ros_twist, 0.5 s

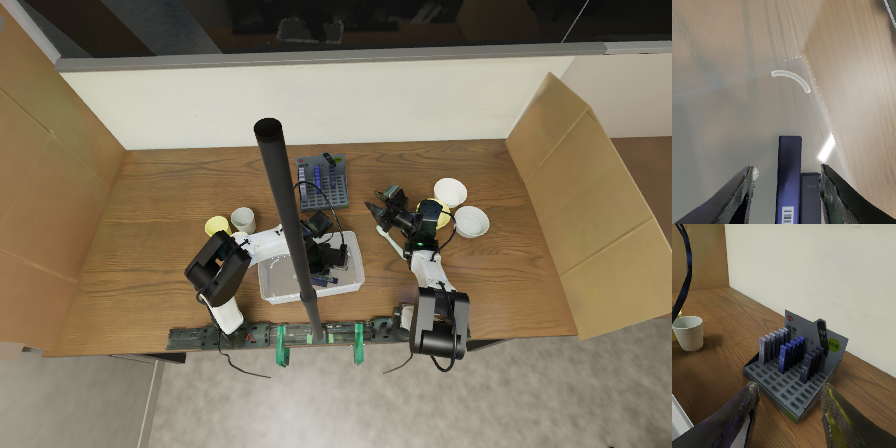R 335 -168 233, 70 71 -10, 72 -69 10, 39. L 178 -37 53, -22 -45 -87, -97 21 13, 42. Camera -166 -43 1007, 48 -2 -88, -4 -100 0

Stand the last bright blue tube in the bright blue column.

right_twist: {linear: {x: 0.000, y: 0.000, z: 0.000}, angular: {x: 0.00, y: 0.00, z: 0.00}}
right_gripper: {position: 0.039}
left_twist: {linear: {x: 0.000, y: 0.000, z: 0.001}, angular: {x: 0.00, y: 0.00, z: 0.00}}
left_gripper: {position: 0.042}
